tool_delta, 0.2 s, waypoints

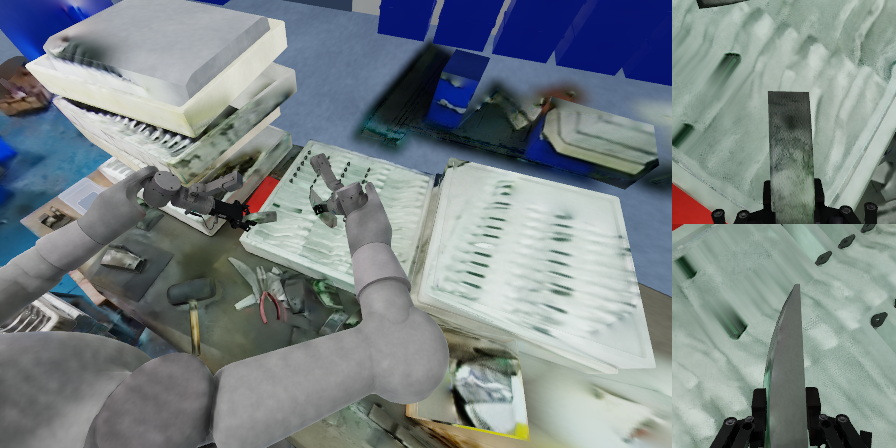R -40 713 519, -34 77 54, 85 1 53, 25. L -258 722 471, 67 73 15, 22 0 -98, 21. Camera 888, 1 85 53, 100 -1 0

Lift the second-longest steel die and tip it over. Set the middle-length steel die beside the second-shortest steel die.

R511504495499503500475 L505500497500502500479
